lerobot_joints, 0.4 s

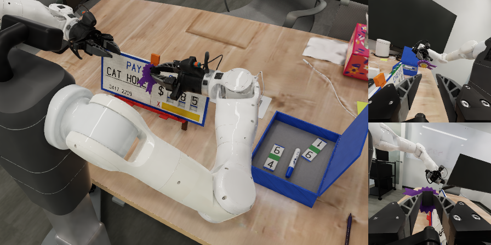R joints -69 -34 68 -100 49 -5 74, 355 -93 298, -6 99 -11, 98 8 20, 23. L joints -13 -34 44 -89 -103 -15 -74, 361 66 304, -21 -98 -3, -93 20 31, 33. Camera -346 -552 1009, 59 31 -74, 47 -88 0
{"right_j1.pos": -69.2, "right_j2.pos": -34.4, "right_j3.pos": 67.5, "right_j4.pos": -99.7, "right_j5.pos": 48.9, "right_j6.pos": -5.2, "right_j7.pos": 73.8, "right_grip.pos": 28, "left_j1.pos": -13.2, "left_j2.pos": -34.4, "left_j3.pos": 43.9, "left_j4.pos": -89.3, "left_j5.pos": -102.6, "left_j6.pos": -14.7, "left_j7.pos": -74.0, "left_grip.pos": 41}

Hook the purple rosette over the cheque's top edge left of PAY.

{"right_j1.pos": -63.5, "right_j2.pos": -49.2, "right_j3.pos": 60.7, "right_j4.pos": -95.1, "right_j5.pos": 46.8, "right_j6.pos": -15.5, "right_j7.pos": 74.8, "right_grip.pos": 0, "left_j1.pos": -13.2, "left_j2.pos": -34.4, "left_j3.pos": 43.9, "left_j4.pos": -89.2, "left_j5.pos": -102.6, "left_j6.pos": -14.8, "left_j7.pos": -74.2, "left_grip.pos": 42}
